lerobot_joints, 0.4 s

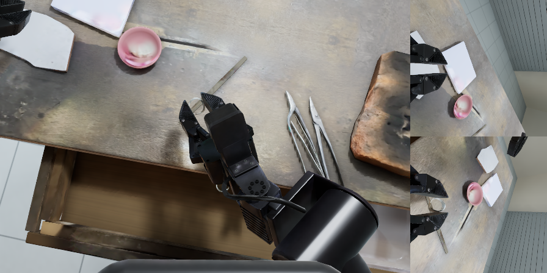R joints 6 -17 37 -140 -21 62 -21, 364 43 79, 69 43 -58, 52 -85 -1, 28. L joints 2 51 12 -103 22 35 -55, 488 360 117, 55 -57 -61, -72 -69 0, 16. Camera 157 8 821, 20 2 -98, 10 -100 0
{"right_j1.pos": 6.5, "right_j2.pos": -17.4, "right_j3.pos": 36.8, "right_j4.pos": -139.6, "right_j5.pos": -21.2, "right_j6.pos": 62.2, "right_j7.pos": -21.1, "right_grip.pos": 27, "left_j1.pos": 1.8, "left_j2.pos": 50.9, "left_j3.pos": 11.9, "left_j4.pos": -103.5, "left_j5.pos": 22.0, "left_j6.pos": 34.9, "left_j7.pos": -55.3, "left_grip.pos": 16}

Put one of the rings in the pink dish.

{"right_j1.pos": -4.7, "right_j2.pos": -13.9, "right_j3.pos": 38.7, "right_j4.pos": -130.8, "right_j5.pos": -22.2, "right_j6.pos": 64.0, "right_j7.pos": -15.7, "right_grip.pos": 1, "left_j1.pos": 1.7, "left_j2.pos": 50.9, "left_j3.pos": 11.8, "left_j4.pos": -103.4, "left_j5.pos": 21.9, "left_j6.pos": 34.9, "left_j7.pos": -55.4, "left_grip.pos": 17}
